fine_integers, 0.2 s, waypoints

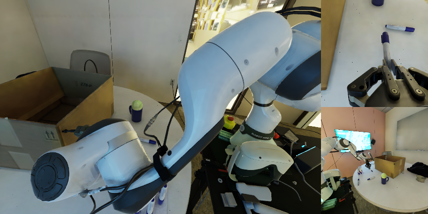R 595 217 82, -3 -66 -75, -100 -4 7, 17. Camera 445 532 553, 4 -85 -53, -98 -13 14
59466,21676,8201,18379,-17251,6258,1687

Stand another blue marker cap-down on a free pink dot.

56401,23245,10810,21422,-16690,1460,3
